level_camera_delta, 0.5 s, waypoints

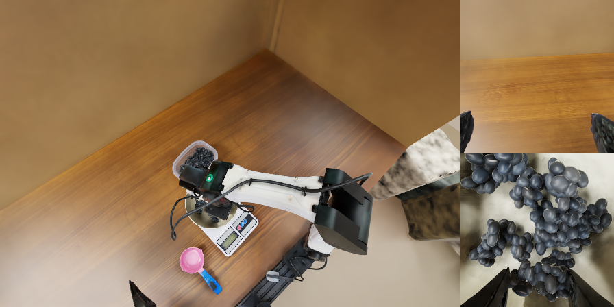R -22 685 141, 2 100 -1, 38 0 92, 40. L -273 600 -95, -58 11 81, 82 5 57, 96. Camera 766, 0 90 43, 100 0 0

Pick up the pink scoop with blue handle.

R501472499500500499506 L524507511493488478501
